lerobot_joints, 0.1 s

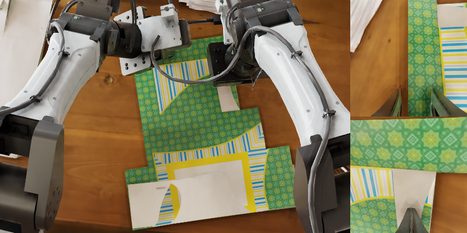R joints 19 132 104 -62 -12 7, 407 -54 19, -6 20 -98, 20 -96 -21, 0. L joints -10 126 87 -30 34 63, 456 54 23, 19 -61 -77, -97 -21 -7, 29. Camera 153 21 951, 19 1 -98, 5 -100 0
{"right_j1.pos": 18.8, "right_j2.pos": 131.5, "right_j3.pos": 104.5, "right_j4.pos": -62.5, "right_j5.pos": -12.2, "right_j6.pos": 7.1, "right_grip.pos": 0, "left_j1.pos": -9.8, "left_j2.pos": 126.2, "left_j3.pos": 86.8, "left_j4.pos": -29.7, "left_j5.pos": 34.5, "left_j6.pos": 62.9, "left_grip.pos": 29}

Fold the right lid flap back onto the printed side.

{"right_j1.pos": 18.8, "right_j2.pos": 131.9, "right_j3.pos": 102.7, "right_j4.pos": -60.4, "right_j5.pos": -12.3, "right_j6.pos": 6.9, "right_grip.pos": 0, "left_j1.pos": -9.6, "left_j2.pos": 127.4, "left_j3.pos": 87.4, "left_j4.pos": -28.8, "left_j5.pos": 34.3, "left_j6.pos": 63.1, "left_grip.pos": 30}
